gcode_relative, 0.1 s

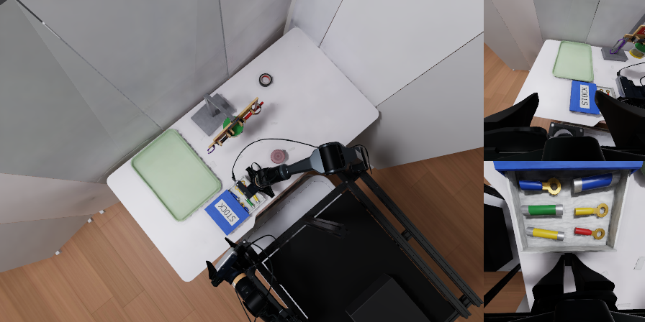R 184 45 24, -1 10 -100, 100 2 0, 12. L 94 326 246, 79 8 -61, 17 -98 8, 100. Camera 179 144 1284, 10 -9 -99, -65 -76 0

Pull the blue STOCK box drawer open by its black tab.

T1 G91 G1 X0.1 Y-2.9 Z-0.1 A0.0 B0.0 C0.0 S0.0
